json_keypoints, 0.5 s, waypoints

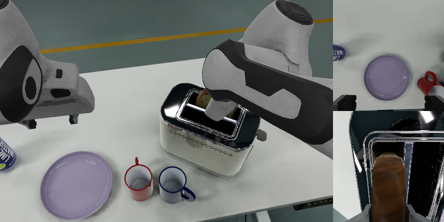R 547 -160 231, 17 27 -95, -83 55 1, 18. L 499 226 269, 0 0 -100, 0 -100 0, 76. Camera 138 26 770, 57 -8 -81, -14 -99 0
{"right": {"points": [526.0, -192.2, 344.5, 562.6, -170.2, 230.8, 531.2, -149.3, 231.0]}, "left": {"points": [499.0, 226.0, 388.9, 498.8, 178.1, 268.9, 498.6, 273.7, 268.9]}}

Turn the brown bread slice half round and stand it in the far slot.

{"right": {"points": [526.1, -191.8, 324.0, 572.7, -175.6, 210.6, 523.4, -142.7, 210.6]}, "left": {"points": [499.1, 226.0, 388.9, 498.8, 177.1, 268.9, 498.6, 275.0, 269.0]}}
